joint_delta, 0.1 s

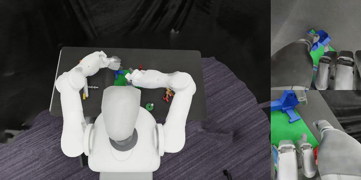R joints 96 -23 -34 88 106 -37 21, 499 -24 69, 73 56 -40, 41 11 90, 34, tips -40 -78 198, -37 -118 196, -17 -77 100, 3 -78 93, 23 -84 83. L joints 106 -13 -62 59 -129 -44 16, 551 73 76, 49 -8 -87, -11 -99 3, 24, tips -44 78 197, -42 109 196, -20 75 101, 1 77 96, 18 80 85. Camera -9 -42 1240, 30 -2 -95, -2 -100 1

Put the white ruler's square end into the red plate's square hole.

R500500500500500500500502t500499500i500500500 L525491500531499509499508t499498501i499503501r500500500l500500500
